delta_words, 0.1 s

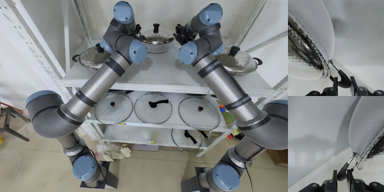R 231 312 783, -10 59 80, -82 -50 27, 19. L -76 314 781, 1 62 79, -82 45 -35, 23. Camera 1239, 0 75 66, 100 0 0

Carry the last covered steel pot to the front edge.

R left 2 up 4 near 6 tipaway 0 close 19 L up 5 near 6 tipaway 0 close 23
